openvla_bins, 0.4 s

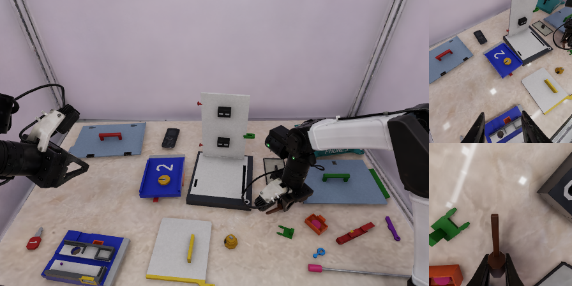R 196 175 779, -9 80 59, -51 -55 66, 17. L -286 41 567, 41 12 90, 83 36 -42, 43. Camera 664, 0 -76 -65

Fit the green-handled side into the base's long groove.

128 135 134 130 129 127 0 128 128 128 128 128 128 119
